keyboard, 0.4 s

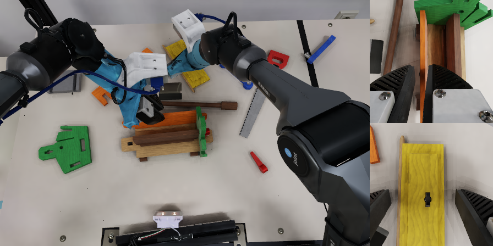R 9 602 398, -25 87 43, 85 -1 52, 83. L -60 546 224, 50 86 -14, 10 -22 -97, 17. Camera 619, 0 94 34, 100 0 0

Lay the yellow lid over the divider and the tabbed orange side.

R> x5 L> x1
